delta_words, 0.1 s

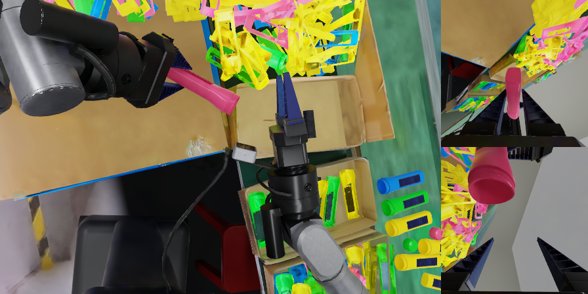R 249 505 126, -25 -11 96, -32 -93 -19, 98. L 90 590 141, 66 74 14, 31 -44 84, 36. Camera 853, 27 96 2, 96 -27 0

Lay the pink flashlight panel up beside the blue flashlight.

R left 1 tipaway 0 open 1 L right 0 close 17
